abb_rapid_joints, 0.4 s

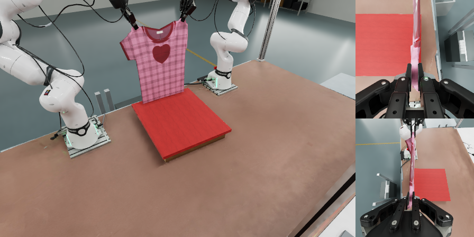R joints 50 -53 27 -125 26 102 -12, -40 -118 558, 6 43 -90, 99 -11 1, 12. L joints -66 -51 -12 -129 -18 101 20, -9 147 559, -5 -43 -90, -99 11 0, 12. Camera 962 -546 878, -63 43 -65, 56 83 0
T_ROB_R: MoveAbsJ [49.7,-53.1,27.3,-125.5,26.2,101.8,-12.0], vmax, fine, tool0;
T_ROB_R: g_MoveTo 11.7;
T_ROB_L: MoveAbsJ [-65.5,-50.9,-11.7,-128.6,-18.1,101.4,20.1], vmax, fine, tool0;
T_ROB_L: g_MoveTo 11.7;

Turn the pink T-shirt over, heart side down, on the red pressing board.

T_ROB_R: MoveAbsJ [50.0,-53.5,26.9,-126.0,26.8,102.2,-12.2], vmax, fine, tool0;
T_ROB_R: g_MoveTo 0.0;
T_ROB_L: g_MoveTo 0.0;
